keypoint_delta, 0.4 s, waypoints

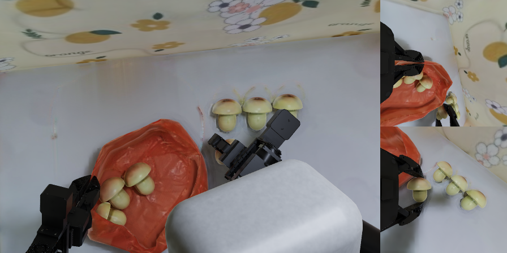R 94 1084 183, -8 96 27, 76 24 -61, 77. L -212 1019 118, 18 69 70, 97 0 -25, 1. Camera 1105, 0 97 23, 100 0 0

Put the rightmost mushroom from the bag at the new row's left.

R495508502537512473475490523 L500500500496500501504500499
